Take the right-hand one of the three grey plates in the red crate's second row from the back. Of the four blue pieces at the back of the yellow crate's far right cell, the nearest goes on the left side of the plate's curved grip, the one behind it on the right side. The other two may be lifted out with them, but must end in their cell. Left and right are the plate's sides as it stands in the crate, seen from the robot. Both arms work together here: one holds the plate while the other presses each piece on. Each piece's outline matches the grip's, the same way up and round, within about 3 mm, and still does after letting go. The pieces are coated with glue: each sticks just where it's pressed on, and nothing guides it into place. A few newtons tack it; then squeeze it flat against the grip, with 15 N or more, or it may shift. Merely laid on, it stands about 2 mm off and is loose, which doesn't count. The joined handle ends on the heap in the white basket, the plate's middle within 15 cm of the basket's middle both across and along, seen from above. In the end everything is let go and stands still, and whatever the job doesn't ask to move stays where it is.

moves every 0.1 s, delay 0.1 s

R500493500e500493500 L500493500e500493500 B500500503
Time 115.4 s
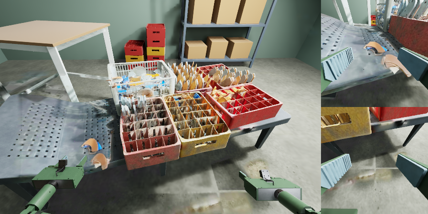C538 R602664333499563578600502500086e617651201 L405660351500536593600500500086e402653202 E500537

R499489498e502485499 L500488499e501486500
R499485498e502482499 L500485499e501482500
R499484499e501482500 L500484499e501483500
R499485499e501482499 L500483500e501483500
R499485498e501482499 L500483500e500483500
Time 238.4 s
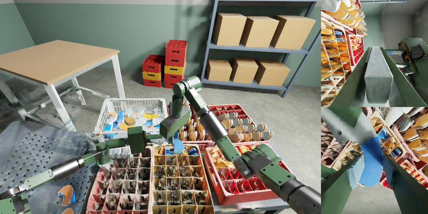C539 R515654373499600505571497571035e567619317 L500656380599500517500400498012e380638301 E500537

R499501500
R499503500
R499504500
R499503500
R501502501
R502503501
R502503501
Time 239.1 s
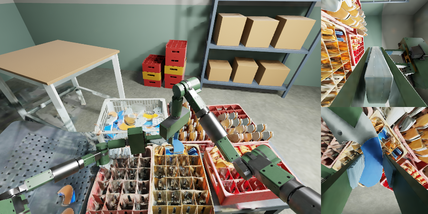C539 R514655373499600505570497571035e566620317 L500656379599500517501400497012e380638301 E500537

R502502501e495502497
R501503501e494503496
R500500500
R500500500
hold
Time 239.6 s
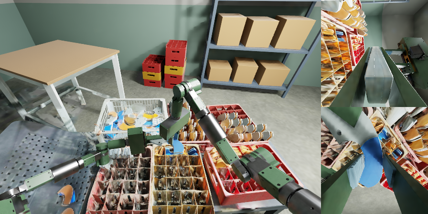C539 R514656373498600505570498571035e565621316 L500657379599501517501400497012e380638301 E500537

hold
R500502500
R499503500
R499504499
R500504499
R500504500
R500503500
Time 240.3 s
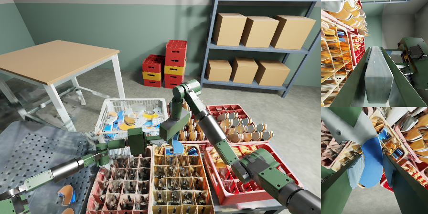C539 R514657373498600505570498571035e565621315 L500658379599501517502400497012e380638301 E500537

R500502499
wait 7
R500502500
R500503500
R500503499
R500504499
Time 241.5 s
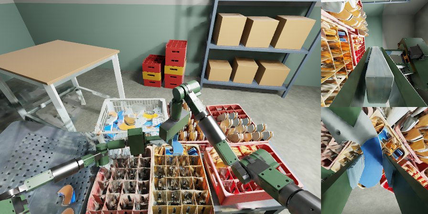C539 R514658373498600505570497571035e565622315 L500658379598502517502400497012e380638301 E500537

R500504500
R500503500
hold
hold
hold
